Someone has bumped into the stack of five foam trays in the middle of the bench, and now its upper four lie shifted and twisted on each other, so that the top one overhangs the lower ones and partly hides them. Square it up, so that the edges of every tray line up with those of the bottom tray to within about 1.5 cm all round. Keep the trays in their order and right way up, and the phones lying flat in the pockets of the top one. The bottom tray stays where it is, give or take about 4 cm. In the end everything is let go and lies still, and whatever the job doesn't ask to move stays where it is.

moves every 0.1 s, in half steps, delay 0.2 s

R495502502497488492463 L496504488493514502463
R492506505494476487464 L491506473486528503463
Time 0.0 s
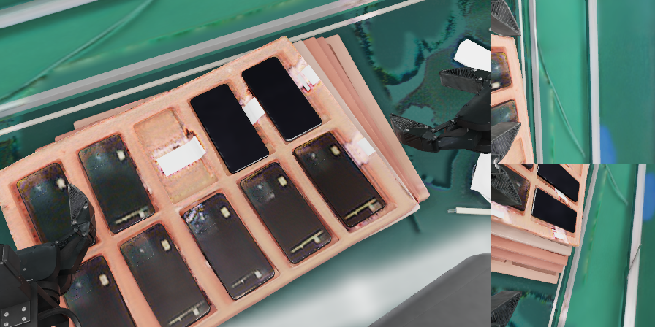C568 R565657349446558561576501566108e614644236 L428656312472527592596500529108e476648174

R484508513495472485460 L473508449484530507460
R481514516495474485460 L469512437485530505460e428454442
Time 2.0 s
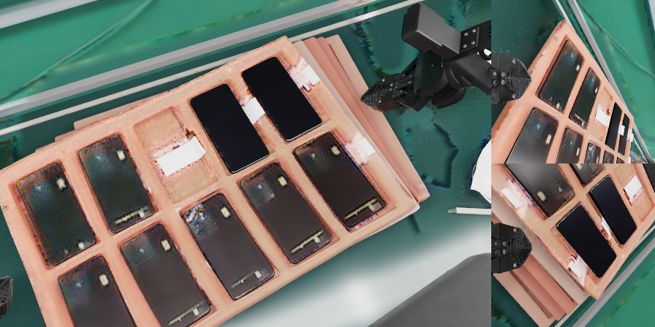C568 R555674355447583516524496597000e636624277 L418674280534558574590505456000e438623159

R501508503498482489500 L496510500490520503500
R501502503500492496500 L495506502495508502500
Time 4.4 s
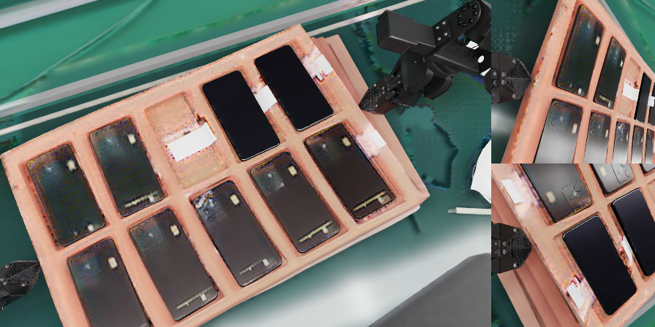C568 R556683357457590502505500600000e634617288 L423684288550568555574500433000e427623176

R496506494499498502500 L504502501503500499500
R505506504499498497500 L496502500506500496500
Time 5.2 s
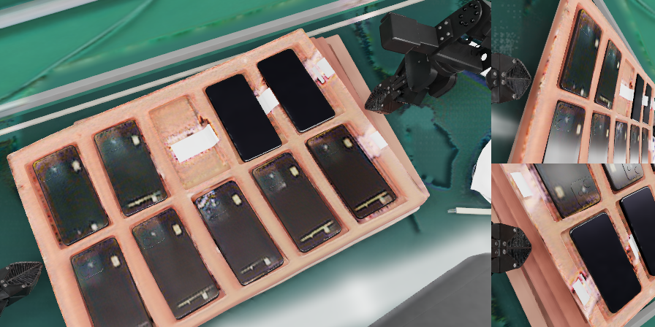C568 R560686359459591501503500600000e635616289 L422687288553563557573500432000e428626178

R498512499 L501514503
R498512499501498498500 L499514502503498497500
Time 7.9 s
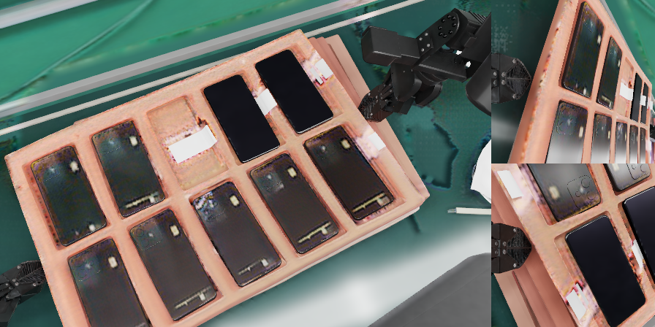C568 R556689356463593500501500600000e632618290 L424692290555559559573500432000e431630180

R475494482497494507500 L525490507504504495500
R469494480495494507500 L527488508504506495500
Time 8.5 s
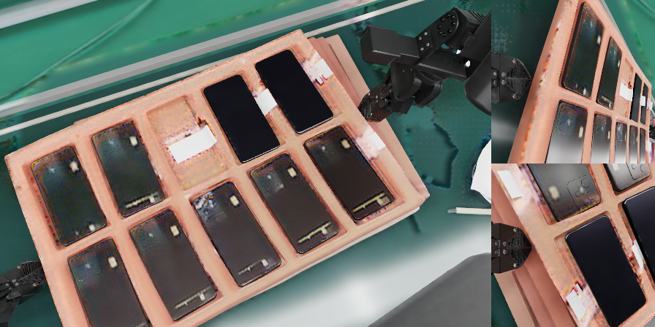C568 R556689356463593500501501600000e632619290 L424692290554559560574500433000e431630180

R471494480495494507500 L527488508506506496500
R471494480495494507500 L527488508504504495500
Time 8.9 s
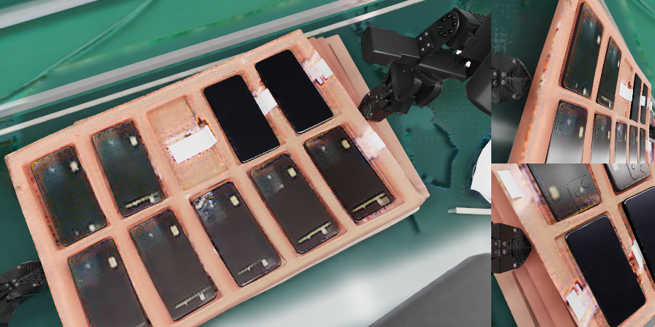C568 R556689356463593500501501600000e632619290 L424692290554559560574500433000e431630180

R471494480498494506500 L527488508504506495500
R471494480495492507500 L527488508504506495500
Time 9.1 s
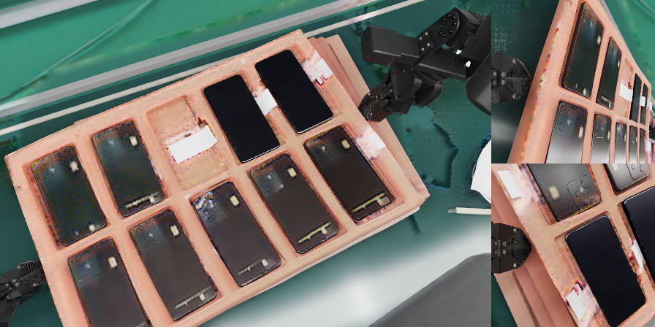C568 R556689356462593500501501600000e632619290 L424692290554559560574500433000e431630180

R471494480495492507500 L527488508504506495500
R471494480497494507500 L527488508506504496500
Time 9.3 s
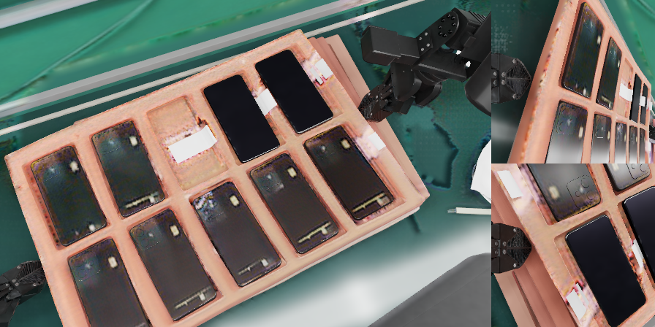C568 R556689356463593500502500600000e632619290 L424692290554559560574500433000e431630180

R471494480498494506500 L527488508506504496500
R471494480498494506500 L527488508504504495500
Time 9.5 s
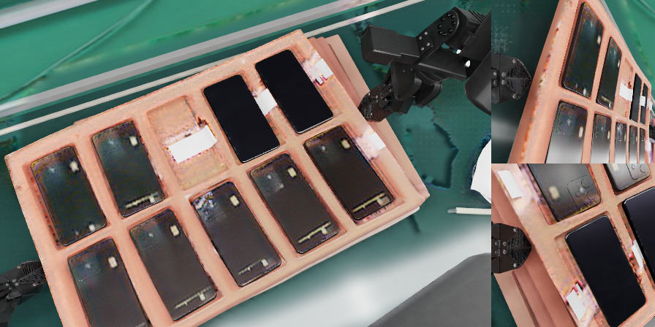C568 R556689356463593500501501600000e632619290 L424692290555559560574500432000e431630180

R471494480497494507500 L527488508504506495500
R471494480497492507500 L527488508504506495500
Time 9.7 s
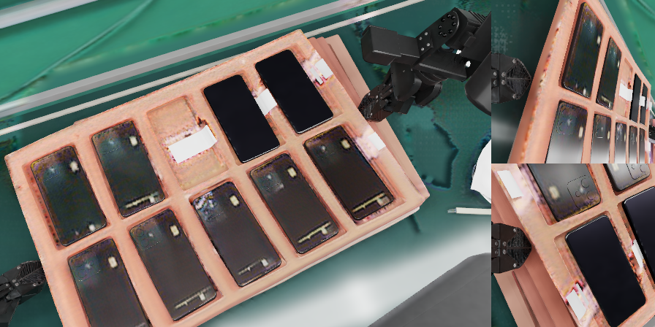C568 R556689356463593500501501600000e632619290 L424692290554559560574500433000e431630180

R471494480497492507500 L527488508504506495500
R471494480495494507500 L527488508506504496500
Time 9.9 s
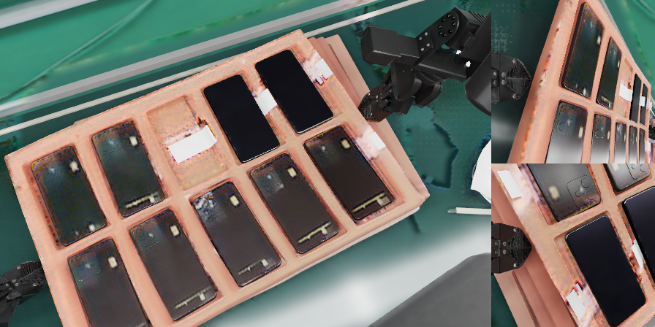C568 R556689356463593500501500600000e632619290 L424692290555559560574500433000e431630180

R471494480495494507500 L527488508506504496500
R471494480496494505500 L527488508504506495500
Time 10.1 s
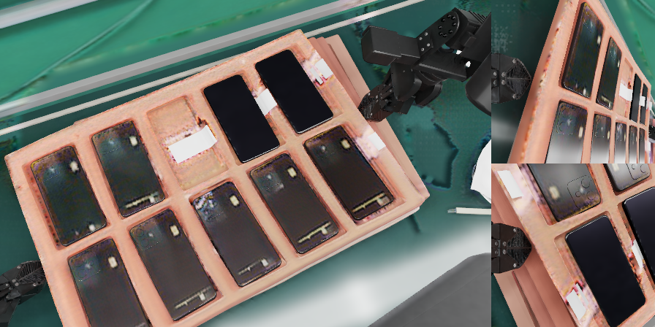C568 R556689356462593500501500600000e632619290 L424692290555559560574500433000e431630180

R471494480498494506500 L527488508504506495500
R471494480497494507500 L527488508504506495500
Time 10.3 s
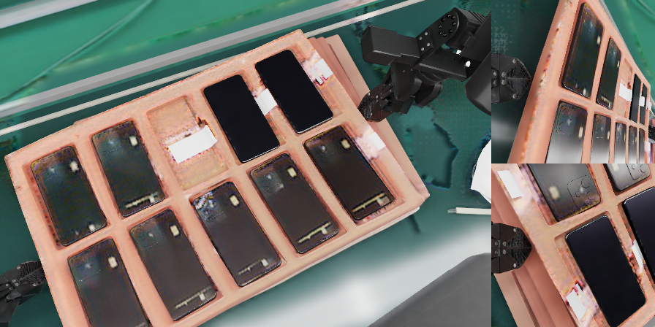C568 R556689356463593500501501600000e632619290 L424692290554558560574500433000e431630180

R471494480497492507500 L527488508504504495500
R471494480497492507500 L527488508504504495500
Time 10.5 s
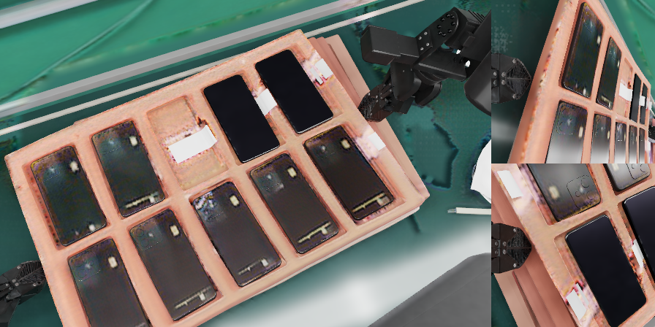C568 R556689356463593500501501600000e632619290 L424692290555559560574500433000e431630180

R471494480497494507500 L527488508504504495500
R471494480495494507500 L527488508506506496500
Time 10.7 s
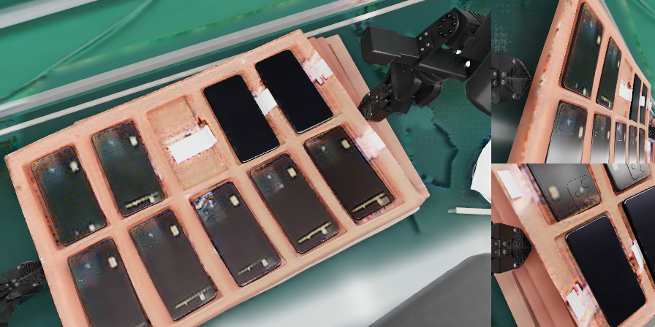C568 R556689356463593500501500600000e632619290 L424692290555559560574500433000e431630180

R471494480495494507500 L527488508505506498500
R471494480497494507500 L527488508504504495500
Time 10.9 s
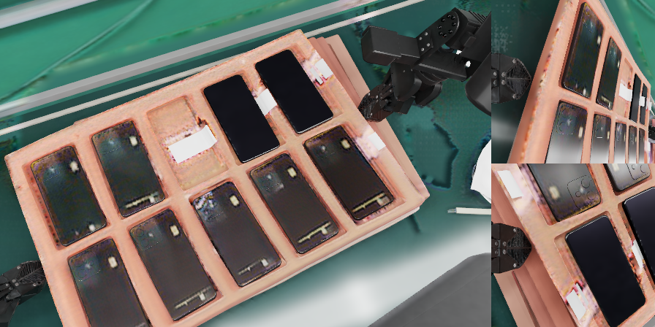C568 R556689356463593500501500600000e632619290 L424692290555559560574500433000e431630180

R471494480497494507500 L527488508504504495500
R471494480498494506500 L527488508504506495500
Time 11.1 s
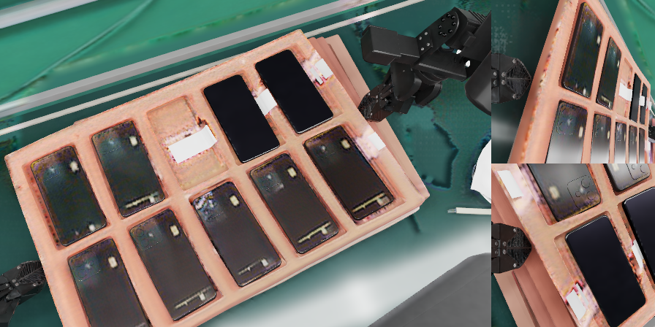C568 R556689356463593500501501600000e632619290 L424692290555558560574500433000e431630180

R471494480496494505500 L527488508505506498500
R471494480495494507500 L527488508505506498500
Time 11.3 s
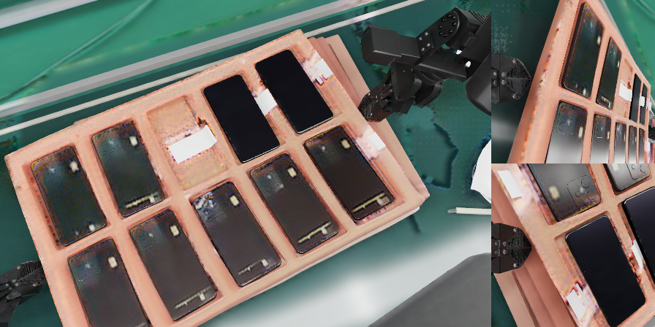C568 R556689356462593500501500600000e632619290 L424692290555558560574500433000e431630180

R471494480497492507500 L527488508504504495500
R471494480497492507500 L527488508504504495500
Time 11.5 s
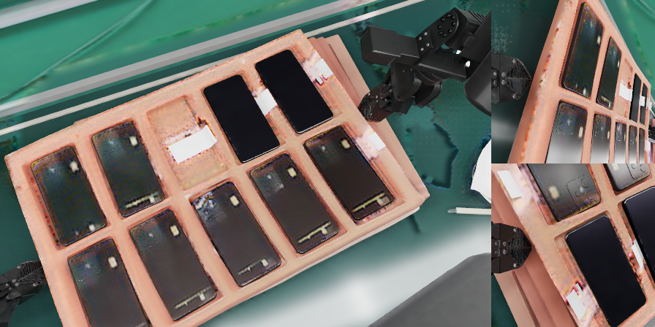C568 R556689356463593500502501600000e632619290 L424692290555559560574500433000e431630180

R471494480497494507500 L527488508504506495500
R471494480497494507500 L527488508506506496500
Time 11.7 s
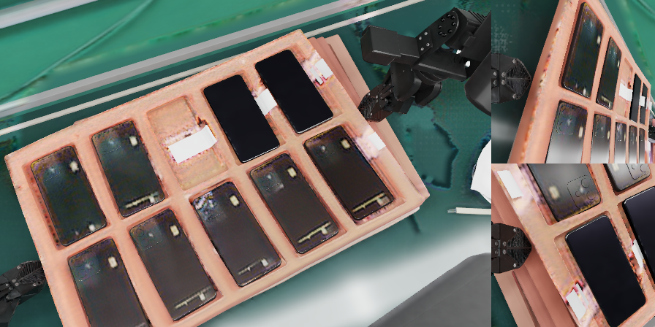C568 R556689356463593500501501600000e632619290 L424692290555559560574500433000e431630180

R467488479497492507500 L530480512506506496500
R464484477497492507500 L533472515507506494500
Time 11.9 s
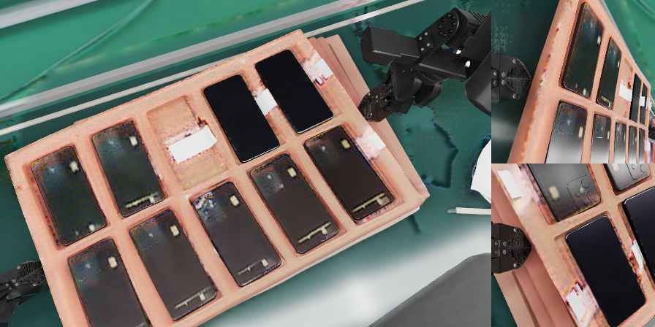C568 R556689356463593500501500600000e632619290 L424692290555559560574500433000e431630180

R464478477497492507500 L533466515507506494500
R464474477496492509500 L533460515508506495500
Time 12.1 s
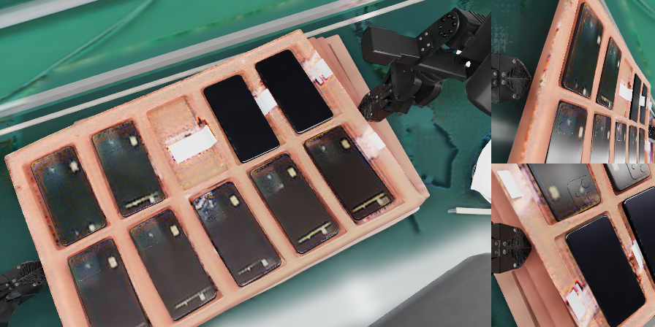C568 R556689356463593500501500600000e632619290 L424692290555559560574500433000e431630180

R473476487496492509500 L540460530510510495500
R482482495496494509500 L545464550510512495500
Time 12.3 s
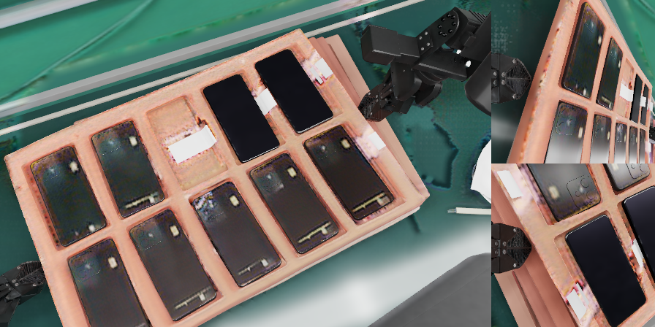C568 R556688356463593500502500600000e632619290 L424692289554559559574499433000e431630180

R490488498495496509500 L548468559508512495500
R491490496495496509500 L550472558509510493500
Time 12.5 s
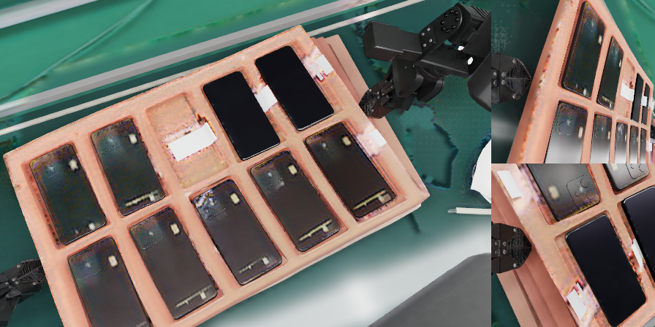C568 R556687358462593501502500600000e632618290 L425691291555559559574500432000e431630181

R483496487495494507500 L542480540508508495500
R475502482495494507500 L534488524508508495500
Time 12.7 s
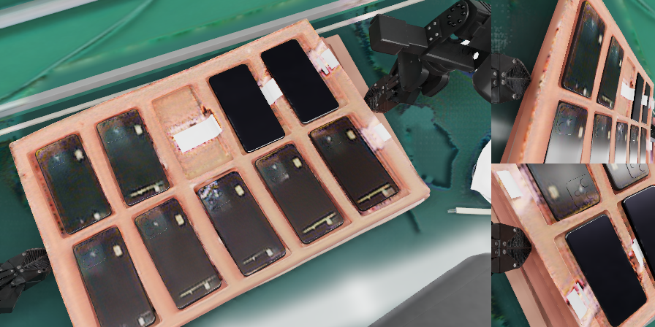C568 R559687360462593502504499600000e632618291 L426691295556559558573500431000e431631184

R480506484496494505500 L518498509503504497500
R494506493497498501500 L507500503503502499500
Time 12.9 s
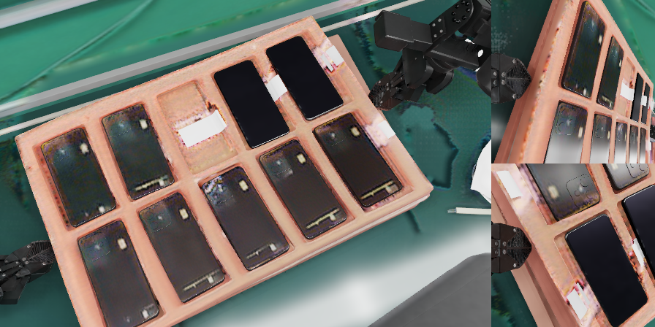C568 R560687361463593502504500600000e633617291 L427691297556559558572500431000e431632186

R502504501500494506500 L494500498496502505500
R508502507499492508500 L486502492489502511500
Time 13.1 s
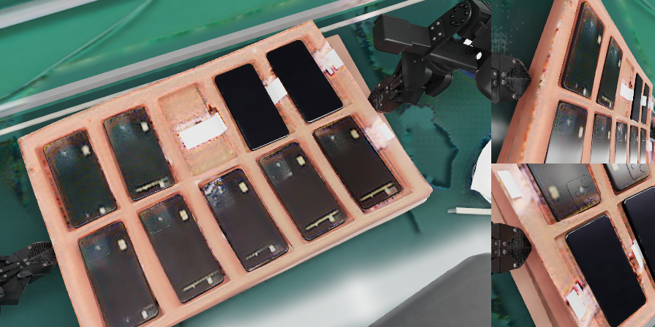C568 R561689361463593501504500600000e633618290 L427692297556559558572500431000e431632187

R513504509500494506500 L478502489486500514500
R515506510 L481500493489500511500
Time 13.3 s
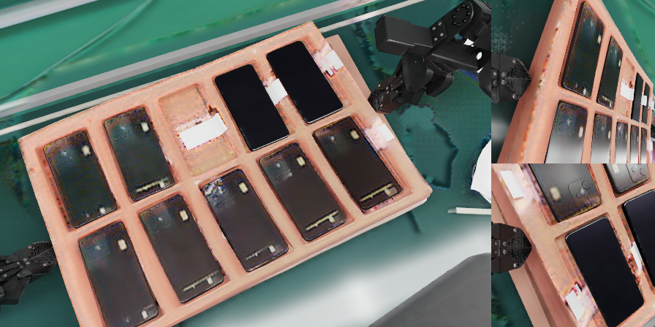C568 R560689361461592500501501600000e633617290 L426693297555561556571500430000e430631187

R514514508500494504500 L491504496486500514500
R507516505499490508500 L496508499482500519500
